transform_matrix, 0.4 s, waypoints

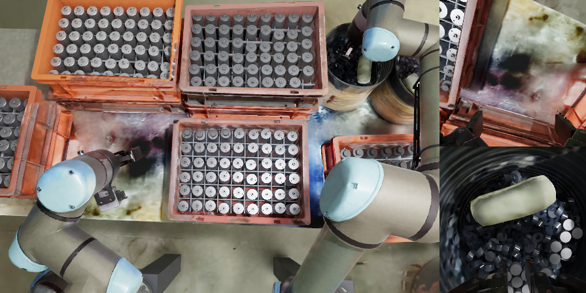R 780 -358 132, 0 0 -100, -88 48 0, 23. L 404 296 264, 33 12 -94, -33 94 0, 88. Camera 268 11 1013, 22 3 -97, 2 -100 -2
right matrix: -0.481 -0.877 0.002 0.780 -0.877 0.481 0.005 -0.358 -0.005 0.000 -1.000 0.132; gripper: 0.023
left matrix: -0.886 -0.330 0.326 0.404 -0.309 0.944 0.115 0.296 -0.346 0.001 -0.938 0.264; gripper: 0.088

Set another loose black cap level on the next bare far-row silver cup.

right matrix: -0.480 -0.877 0.002 0.781 -0.877 0.480 0.006 -0.356 -0.006 0.002 -1.000 0.089
left gripper: 0.087
